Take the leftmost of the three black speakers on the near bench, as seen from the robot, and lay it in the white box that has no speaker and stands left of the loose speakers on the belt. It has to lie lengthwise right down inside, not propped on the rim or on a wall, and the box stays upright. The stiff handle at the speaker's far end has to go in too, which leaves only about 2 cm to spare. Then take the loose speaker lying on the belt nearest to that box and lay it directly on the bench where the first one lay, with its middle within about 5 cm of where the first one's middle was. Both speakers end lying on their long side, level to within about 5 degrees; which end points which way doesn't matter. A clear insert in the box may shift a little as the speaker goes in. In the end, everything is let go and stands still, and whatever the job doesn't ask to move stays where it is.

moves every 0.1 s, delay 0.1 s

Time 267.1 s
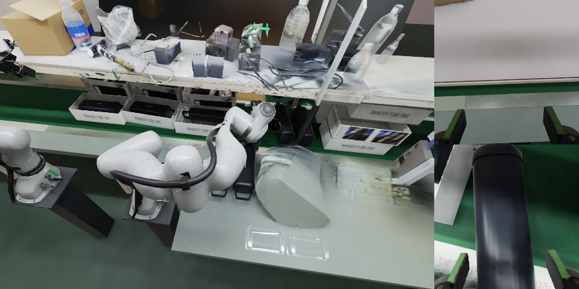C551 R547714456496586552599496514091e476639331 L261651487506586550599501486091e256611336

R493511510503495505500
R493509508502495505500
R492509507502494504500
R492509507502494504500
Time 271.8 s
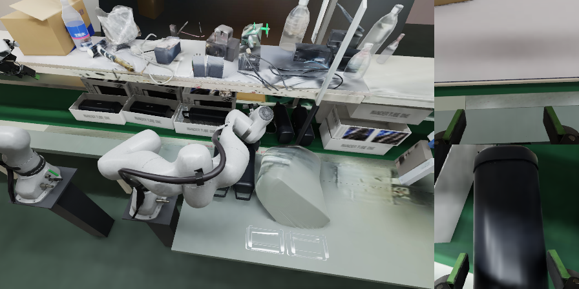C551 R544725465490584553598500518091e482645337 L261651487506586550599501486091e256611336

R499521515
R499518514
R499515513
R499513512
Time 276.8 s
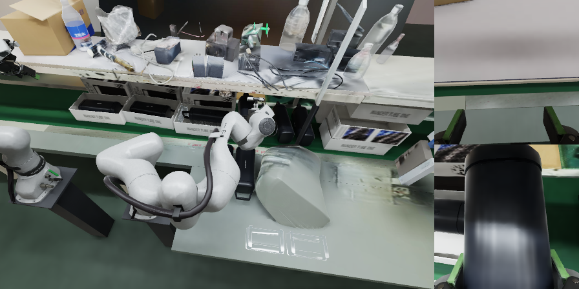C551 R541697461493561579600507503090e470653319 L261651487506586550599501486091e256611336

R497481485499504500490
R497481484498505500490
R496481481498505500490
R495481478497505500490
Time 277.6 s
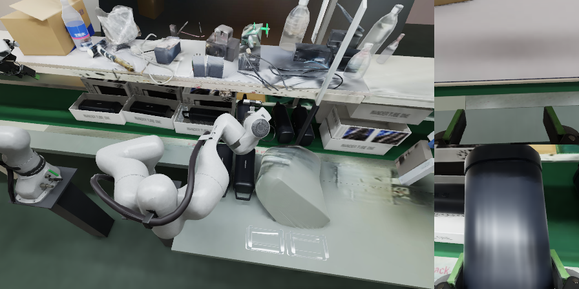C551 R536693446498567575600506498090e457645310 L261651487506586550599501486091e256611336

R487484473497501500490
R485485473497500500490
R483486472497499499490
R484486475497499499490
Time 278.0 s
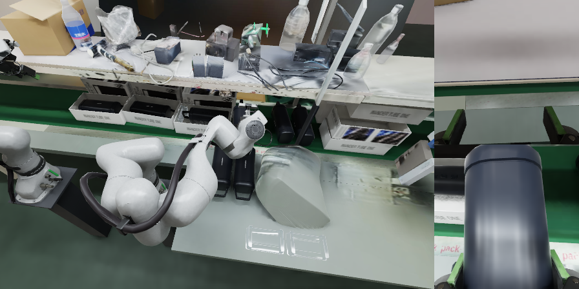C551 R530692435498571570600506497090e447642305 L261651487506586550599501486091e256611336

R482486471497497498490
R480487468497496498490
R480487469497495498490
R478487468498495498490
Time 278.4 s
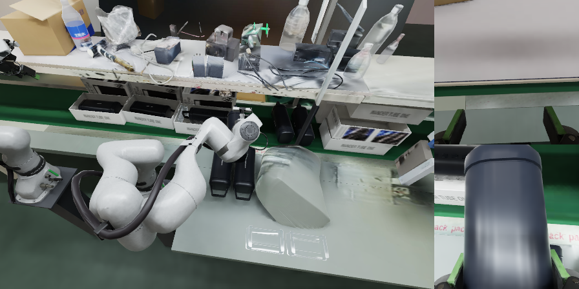C551 R523692425497576565600505499090e437640302 L261651487506586550599501486091e256611336

R476487467498495498490
R475487467498495498490
R482486477500496498490
R482486478501495498490
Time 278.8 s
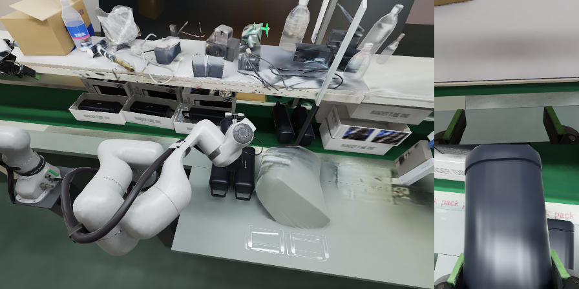C551 R516693415495581559600504503090e427639300 L261651487506586550599501486091e256611336

R480486477502494499490
R476487474502494499490
R482485481504495499490
R480486480505495498490
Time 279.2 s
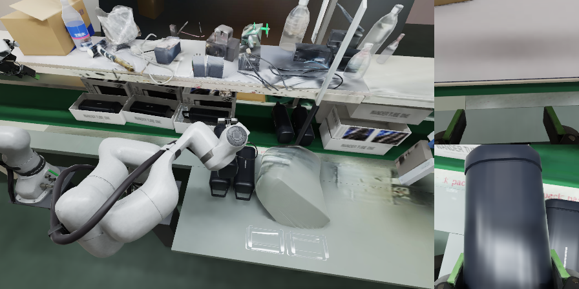C551 R507695405492585552600504508090e415638299 L261651487506586550599501486091e256611336

R477487479505494498490
R473488476504494498490
R480486483505495498490
R479487483506495498490
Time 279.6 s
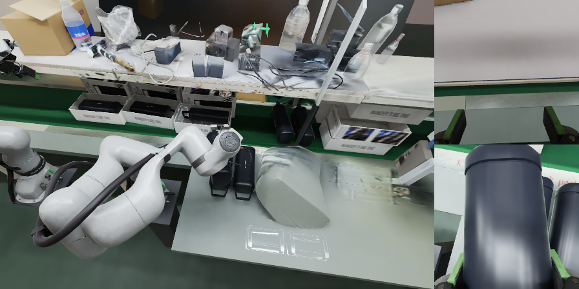C551 R499697396490587549599505513090e405641298 L261651487506586550599501486091e256611336

R477489482506494498490e463516502
R473492479505493498490e458516505
R480489485506495498490
R479491484506495498490
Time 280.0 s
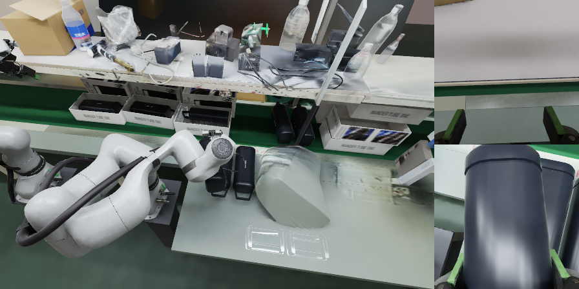C551 R492699390487587547598505517090e395642299 L261651487506586550599501486091e256611336

R477492483506494498490
R475493482506494498490e460514511
R473495479506494497490e455514515
R472497477506494497490
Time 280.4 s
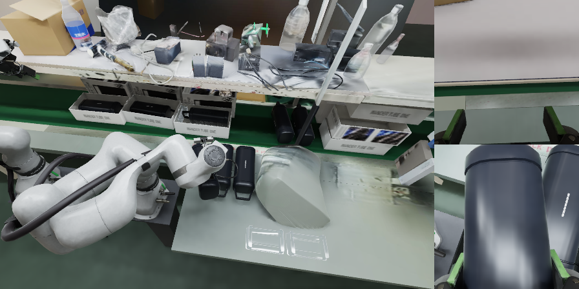C551 R483702382484588545597506522090e385644302 L261651487506586550599501486091e256611336

R470500476506494497490
R481495486506495497490
R488504491508496496490e474511513
R495513495508496496490e482509509
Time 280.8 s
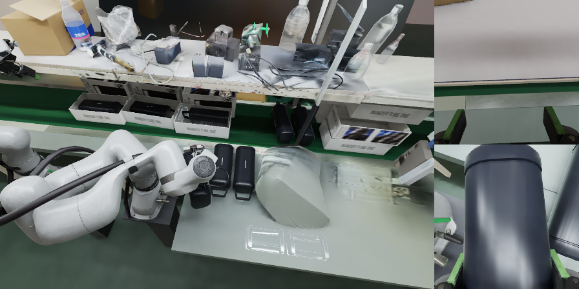C551 R472706374481588543596507527090e370645309 L261651487506586550599501486091e256611336

R497520494508497497490
R500520495508498497490
R504518497508499497490
R508514500507500496490
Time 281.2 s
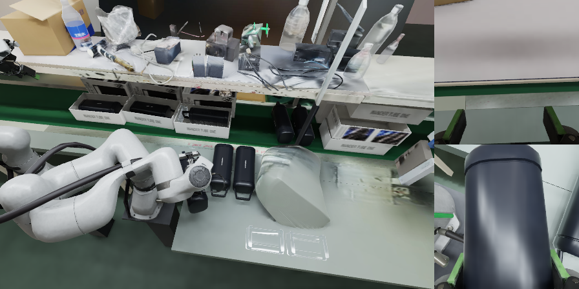C551 R468713371480587545595506530090e365647312 L261651487506586550599501486091e256611336

R510512501507500496490
R510509502506500496490
R510507501506500497490
R509506501506500497490
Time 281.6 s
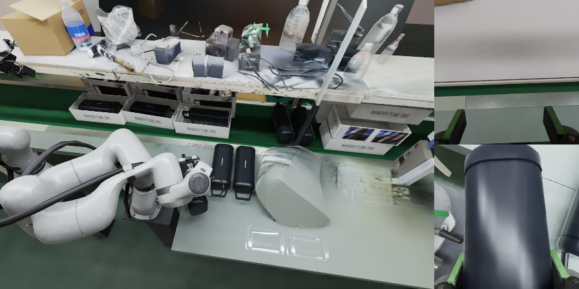C551 R468719371481586547595504531090e364648312 L261651487506586550599501486091e256611336

R509506501506500497490
R510506501506501497490
R510505501505501497490
R510502501505501497490
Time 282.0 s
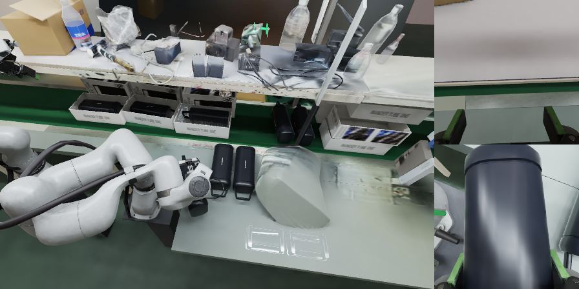C551 R468722371481585548595504531090e365648312 L261651487506586550599501486091e256611336

R509499501505500497490
R509497502505500497490
R509497502504500497490
R509497502504501498490
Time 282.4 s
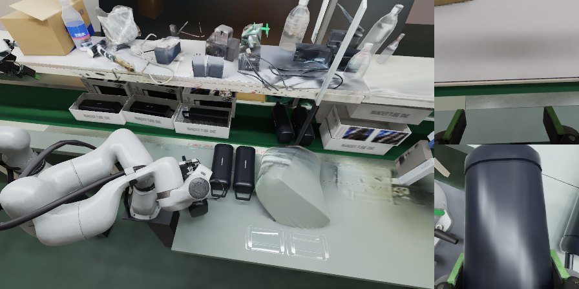C551 R468723371481585549595503531090e365648312 L261651487506586550599501486091e256611336

R509497502504501498490
R508497501504501498490
R506497501503500499490
R504497500
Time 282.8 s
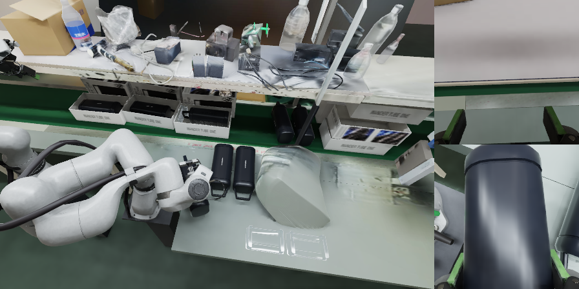C551 R470723371483585550595501531090e365648312 L261651487506586550599501486091e256611336

R502497501
R501497502
R500498502
hold
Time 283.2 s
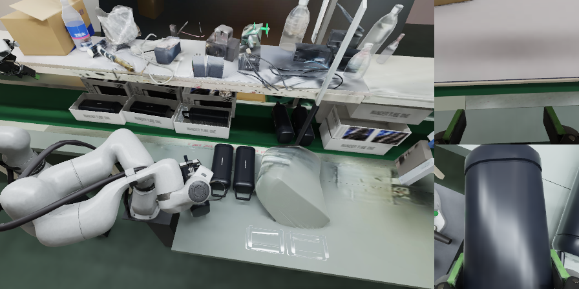C551 R470722371484584552595500531090e365648312 L261651487506586550599501486091e256611336

hold
hold
hold
hold
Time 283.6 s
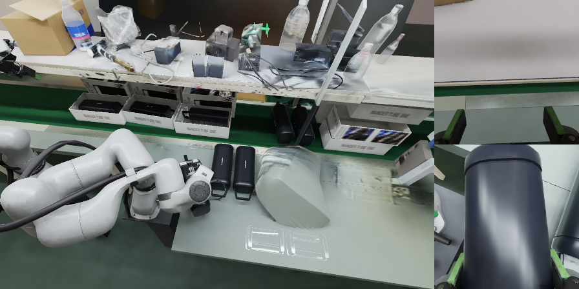C551 R471722371483584552595500531090e365648312 L261651487506586550599501486091e256611336

hold
R499506499
R499512499
R500517499
R501520499
R502517499
R502515498
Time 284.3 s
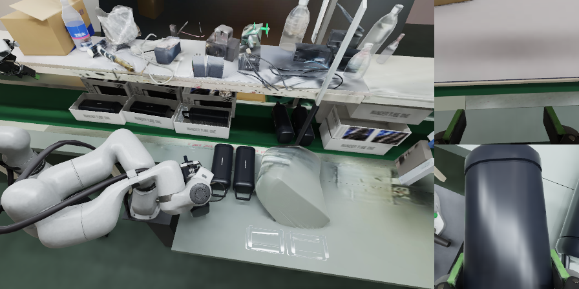C551 R470725371482583553595501531090e366648311 L261651487506586550599501486091e256611336

R502514498
R502513498
R502513498e501507498
R502513499e501507498
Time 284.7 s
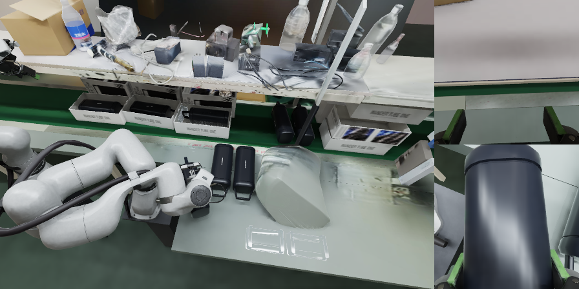C551 R470727371482583553595501530090e367649311 L261651487506586550599501486091e256611336

R502512499
R503511500
R503508500
R503506501
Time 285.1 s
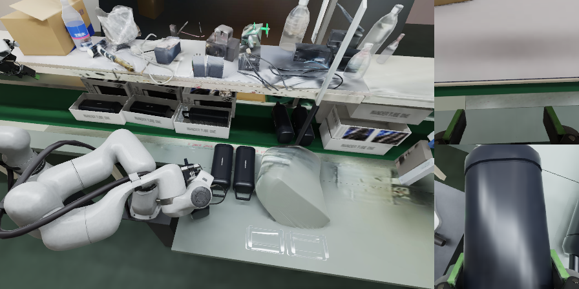C551 R470730371482583552595502531090e367649310 L261651487506586550599501486091e256611336

R503505501
R503505501
R503504500
R502504500
R502503501
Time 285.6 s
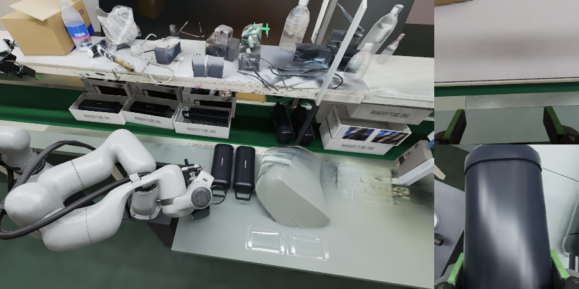C551 R470731371482583552595502531090e367649310 L261651487506586550599501486091e256611336

R501502502
R501500503
R500500503
R500500503
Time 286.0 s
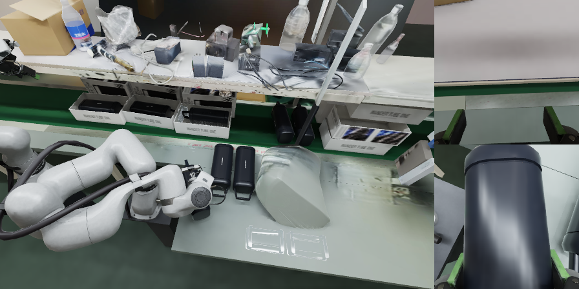C551 R470732370482584551595501531090e367650310 L261651487506586550599501486091e256611336

R500500503
R500499503
hold
hold
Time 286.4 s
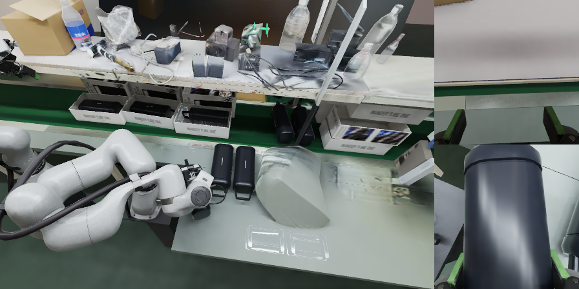C551 R470732371483584551595500532090e367650310 L261651487506586550599501486091e256611336

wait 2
R500499498
R500500498
R500500498
R500500499500501500514
hold
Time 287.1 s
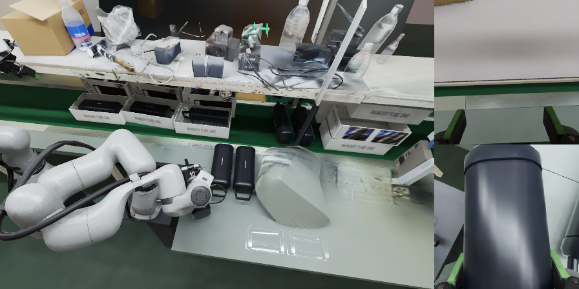C551 R470732372483584552595500532090e367650310 L261651487506586550599501486091e256611336

hold
hold
R498499500
R497497499
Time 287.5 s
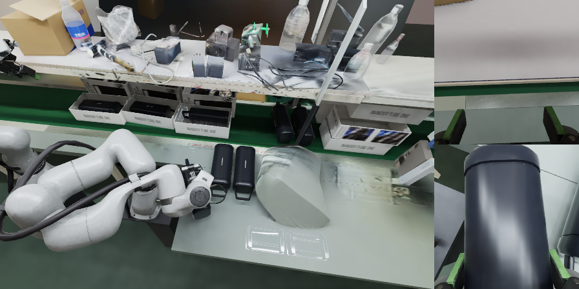C551 R471731372485584552595499530091e367651310 L261651487506586550599501486091e256611336

R496493499
R496489499
R494486499499498502500
R493485499499498502500
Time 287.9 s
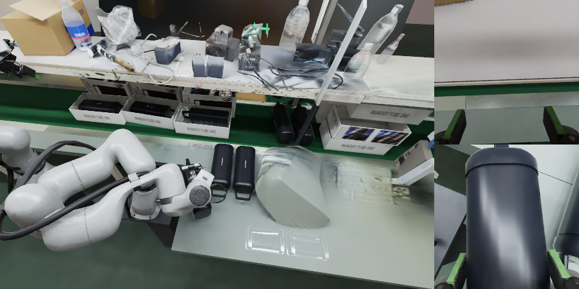C551 R472729372486584553595498530091e366652310 L261651487506586550599501486091e256611336

R493481500499498502500
R493477500499498502500
R493470500499498502500
R492465499499498503500
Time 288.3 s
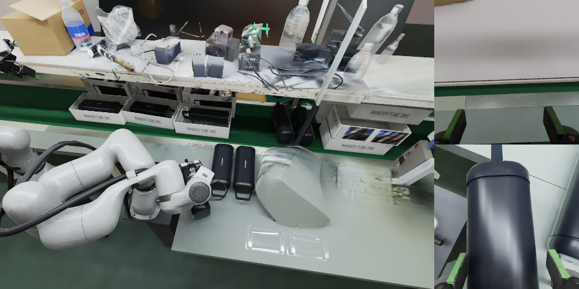C551 R472722372486584552595497530091e365651311 L261651487506586550599501486091e256611336

R492458499499499503500
R493454498499499503500e498486505
R494467498e499486504
R495483497499498502500
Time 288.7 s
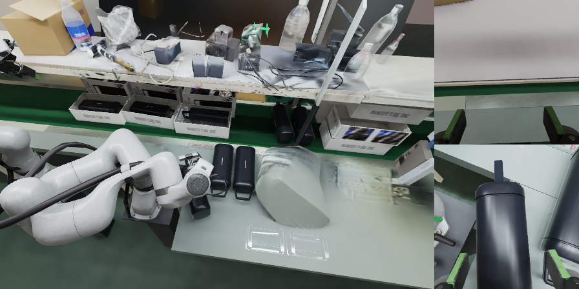C551 R472710372486584553595497530091e364650312 L261651487506586550599501486091e256611336

R494496498499498503500
R493501499499498503500
R493501499499498503500
R494501499499498503500
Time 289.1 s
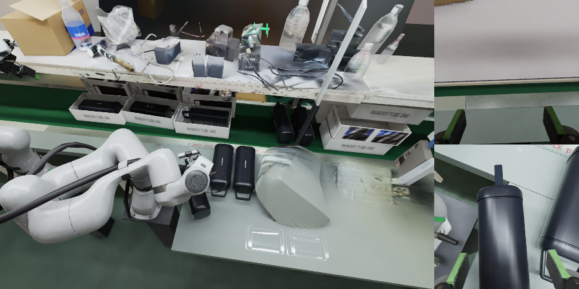C551 R472707372486584552595497530091e363649313 L261651487506586550599501486091e256611336

R495501499499498503500
R497501498
R499502498
R500502498
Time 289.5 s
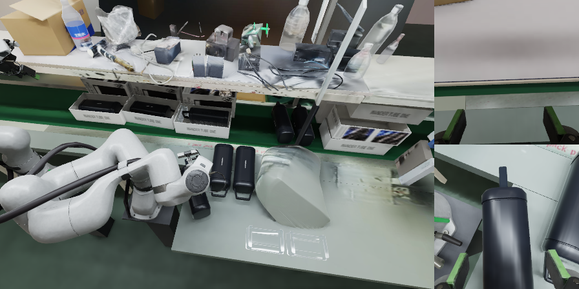C551 R470706372484584552595499531091e363649313 L261651487506586550599501486091e256611336

R500502498
R501501499
hold
hold
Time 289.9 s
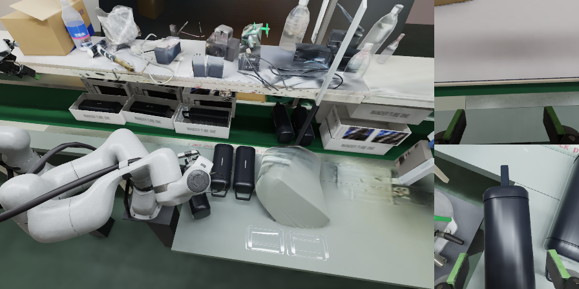C551 R470707371483584551595501531091e364648313 L261651487506586550599501486091e256611336

hold
hold
hold
hold
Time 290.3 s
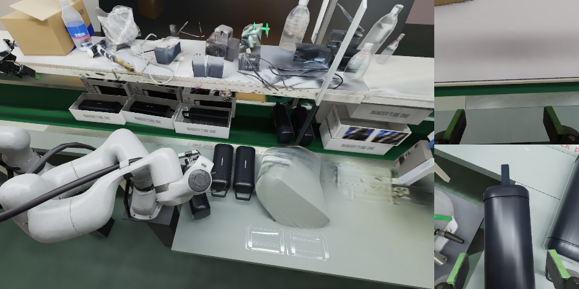C551 R470707371482584551595501532091e365647312 L261651487506586550599501486091e256611336

hold
hold
hold
hold
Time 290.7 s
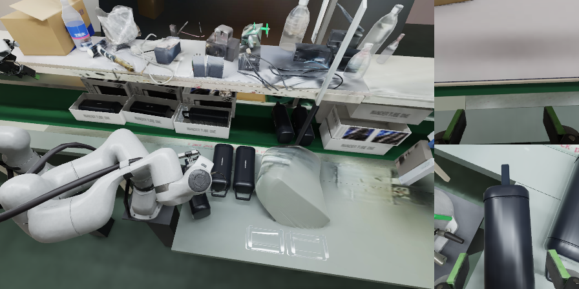C551 R470707371482584551595501532091e365647312 L261651487506586550599501486091e256611336

hold
hold
hold
hold
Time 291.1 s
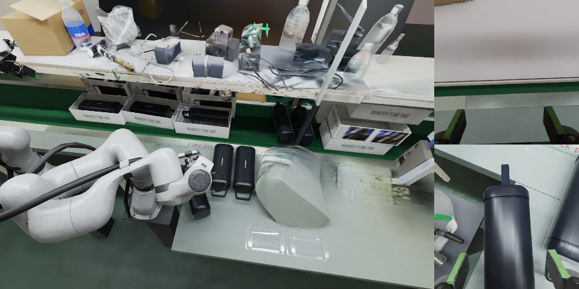C551 R470707371482584551595501532091e365647312 L261651487506586550599501486091e256611336

hold
hold
hold
hold
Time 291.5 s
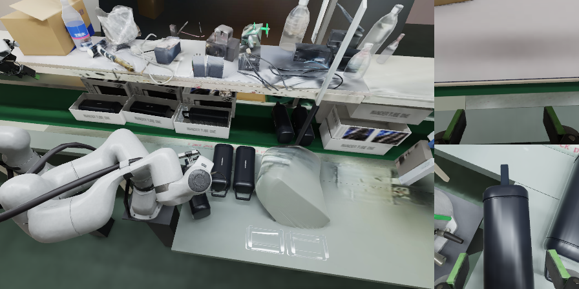C551 R471707371482584551595500532091e365647312 L261651487506586550599501486091e256611336

done
